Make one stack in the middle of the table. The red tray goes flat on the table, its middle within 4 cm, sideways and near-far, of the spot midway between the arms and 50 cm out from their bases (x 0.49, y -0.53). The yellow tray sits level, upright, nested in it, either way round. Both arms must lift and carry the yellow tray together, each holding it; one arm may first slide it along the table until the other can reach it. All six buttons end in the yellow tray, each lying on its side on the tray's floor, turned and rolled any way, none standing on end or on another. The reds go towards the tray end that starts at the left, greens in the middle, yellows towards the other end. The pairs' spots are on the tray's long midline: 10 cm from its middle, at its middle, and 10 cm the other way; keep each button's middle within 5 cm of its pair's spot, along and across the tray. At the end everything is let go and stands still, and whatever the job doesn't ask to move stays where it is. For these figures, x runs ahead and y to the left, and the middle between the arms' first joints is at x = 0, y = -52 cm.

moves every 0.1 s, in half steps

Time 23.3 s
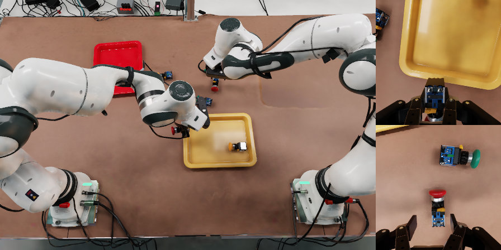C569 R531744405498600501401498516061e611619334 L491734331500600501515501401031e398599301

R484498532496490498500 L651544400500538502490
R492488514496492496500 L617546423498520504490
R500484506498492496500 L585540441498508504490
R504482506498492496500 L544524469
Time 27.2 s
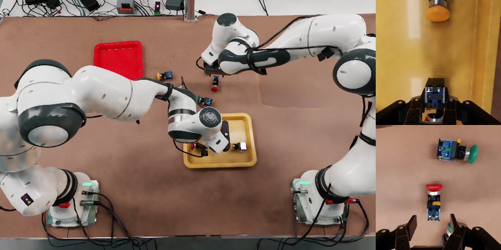C569 R530743408499600500401499511061e610622336 L509751318498600500501500400031e415612309

R498544514500504500500 L512530502
R496568516 L512528502
R492590516500506500500 L512528502
R488588510 L512526502500500500530
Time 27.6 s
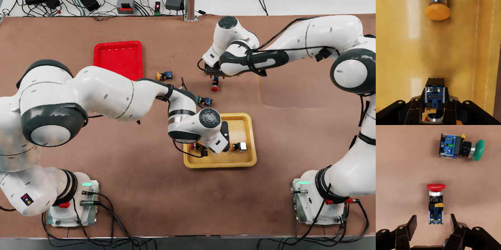C569 R531748408499600499401499513061e610624337 L509752319499600500501500400031e415613310

R488576508 L512522500500500500530
R486552510504504498490 L512520502500500500530
R486530516506504498490 L510518502502500502523
R488518518506504496460 L510500502502500502510
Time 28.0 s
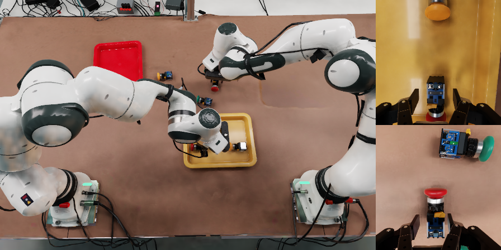C569 R531755407498600497401498513051e609628339 L509753319499600500501500400061e416613310

R488516518506504496460 L510482500
R488516518506504496460 L508442504
R490516518506504496465 L502408508
R490516516506502496469 L460392532498498500500
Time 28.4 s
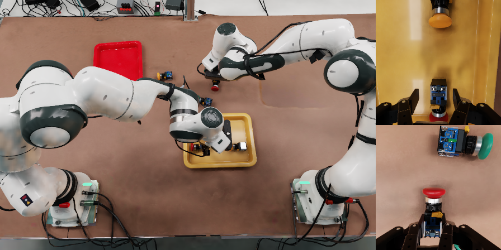C569 R531755408498600499401499514030e608628339 L512748320500600502501502400061e414612309

R492516512502502498469 L419386553498496498500
R494494508500502498469 L365408584496496496500
R500474502 L323436602496496494500
R504434492498504498490 L311462612496494490500
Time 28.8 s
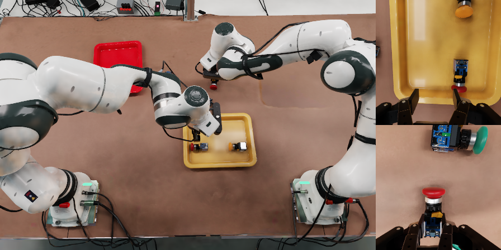C569 R529754410499600501401499515030e607628339 L498735334503600502503502400061e402602306

R504396480 L315480614498494486500
R521380422498532500490 L339490618498494484500
R544376365496560500490 L362494622500494484500
R564402305496592498490 L394494633500494484500
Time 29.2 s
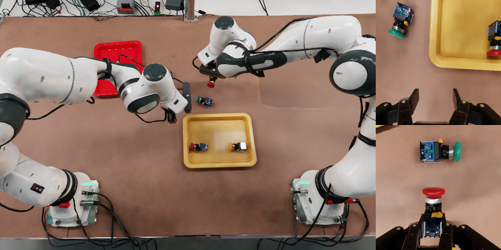C569 R526743404497600501406497533030e608621334 L475735355510599503507502400061e390597304

R577430267496612496490 L418494645500494484500
R563458259498624496490 L448498659498494482500
R556474317500594496490 L475500612498496486500
R536484332502596496490 L498510622496496486500
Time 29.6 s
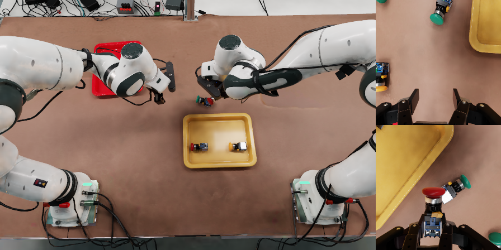C569 R529738375499600500437500577030e610605318 L464734377516599506511504401061e385597309

R527484388502568500490 L515514578494498488500
R493492380500580500490 L525522610494498486500
R493492410500558500490 L525522582492500488500
R469494390500572500490 L525528620492498488500
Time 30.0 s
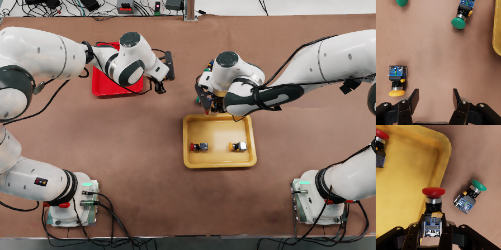C569 R526739360500600500468500595030e607601311 L465735391520598507512504401061e386602317

R479492414500556502490 L521524588492500490500
R453496399502550502490 L525532612492500492500
R431502385502544500490 L530540630492502492500
R433504393502532500490 L525538620492502494500
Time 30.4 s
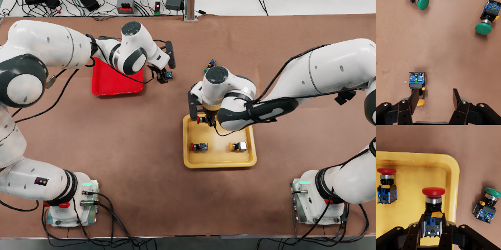C569 R516740345500600501493499600030e603602308 L467738407523597506514503401061e387609327

R441508407500518500490 L519538606494502496500
R469506450500506500490 L513532566494504498500
R492506488 L508520534496504500500
R508502510 L506508512496504500500
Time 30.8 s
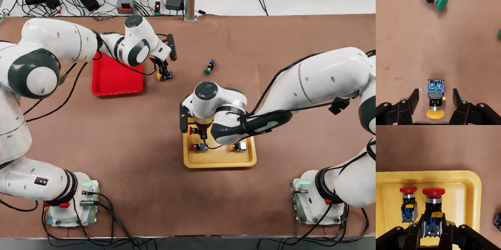C569 R509741334500600500498500600030e599602306 L468743417525597506515502401061e388617335

R512500514 L502500504496504502500
R512498508 L502498500496506502500
R510496504 L502498500496506502500
R508496502
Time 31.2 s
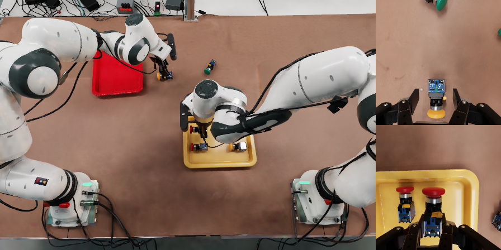C569 R509741335500600500499500600030e599603307 L468742417524597504514501401061e388617335

R508496502
R508496502 L504504500
R508496502 L504506498
R508496500 L502504500
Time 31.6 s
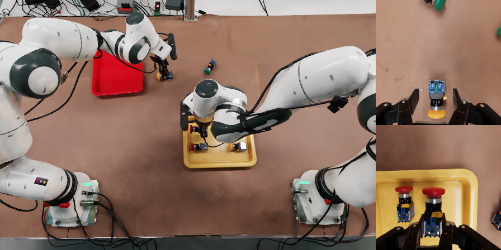C569 R509741336500600500499500600030e599603307 L468743417523597503512501401061e388618335

R508496498
R506496496
R506496496
R504494496
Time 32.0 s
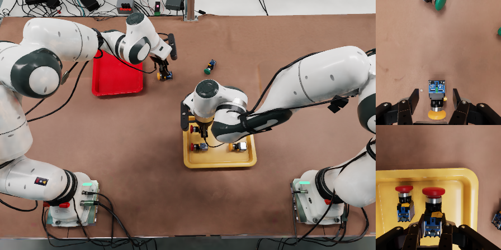C569 R510741336500600500499500600030e599603307 L469743418524597503512501401061e389618336

R504494498
R502496500
hold
hold
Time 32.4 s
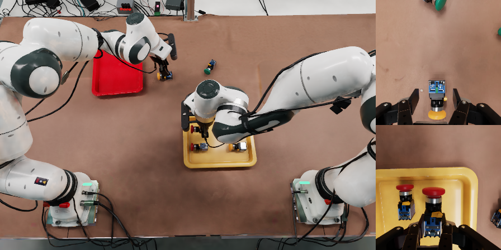C569 R510740336500600501498499600030e600602306 L469743418524597503512501401061e389618336

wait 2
R492514502
R484526502
R480548502
R476568500
